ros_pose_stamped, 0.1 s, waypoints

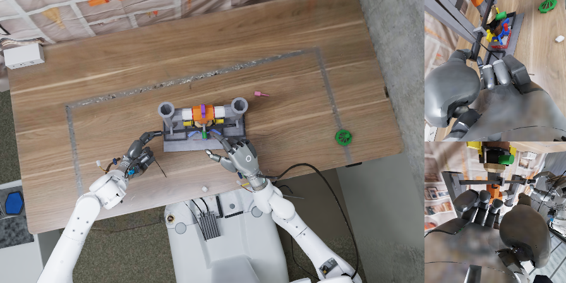R 478 -19 211, 71 65 -26, -58 35 -73, 61, tips -58 -124 241, -56 -200 240, -11 -127 172, 11 -127 167, 23 -134 139. L 550 172 184, 48 -87 -9, -11 4 -99, 15, tips -67 152 217, -69 178 220, -32 148 127, -13 151 125, 2 166 111. Camera 290 20 1384, 16 -3 -99, -21 -98 0
right_pose: {position: {x: 0.4775, y: -0.0191, z: 0.2106}, orientation: {x: -0.569, y: 0.551, z: -0.036, w: 0.609}}
right_gripper: {position: 0.0606}
right_thumb: {thumb_x: -0.0577, thumb_y: -0.1242, thumb_z: 0.2409}
right_index: {index_x: -0.0559, index_y: -0.1995, index_z: 0.2404}
right_middle: {middle_x: -0.0108, middle_y: -0.1272, middle_z: 0.1725}
right_ring: {ring_x: 0.0107, ring_y: -0.1266, ring_z: 0.1667}
right_little: {little_x: 0.0228, little_y: -0.1339, little_z: 0.1394}
left_pose: {position: {x: 0.5504, y: 0.1725, z: 0.1839}, orientation: {x: -0.212, y: 0.708, z: -0.658, w: 0.142}}
left_gripper: {position: 0.0150}
left_thumb: {thumb_x: -0.0675, thumb_y: 0.1518, thumb_z: 0.2175}
left_index: {index_x: -0.0688, index_y: 0.1779, index_z: 0.2198}
left_middle: {middle_x: -0.0320, middle_y: 0.1479, middle_z: 0.1274}
left_ring: {ring_x: -0.0131, ring_y: 0.1507, ring_z: 0.1254}
left_little: {little_x: 0.0019, little_y: 0.1658, little_z: 0.1113}

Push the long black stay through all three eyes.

right_pose: {position: {x: 0.4781, y: -0.0187, z: 0.2108}, orientation: {x: -0.568, y: 0.552, z: -0.036, w: 0.609}}
right_gripper: {position: 0.0604}
right_thumb: {thumb_x: -0.0580, thumb_y: -0.1239, thumb_z: 0.2409}
right_index: {index_x: -0.0562, index_y: -0.2002, index_z: 0.2404}
left_pose: {position: {x: 0.5503, y: 0.1623, z: 0.1799}, orientation: {x: -0.215, y: 0.705, z: -0.661, w: 0.144}}
left_gripper: {position: 0.0000}
left_thumb: {thumb_x: -0.0676, thumb_y: 0.1516, thumb_z: 0.2176}
left_index: {index_x: -0.0687, index_y: 0.1776, index_z: 0.2197}
left_ring: {ring_x: -0.0131, ring_y: 0.1507, ring_z: 0.1253}
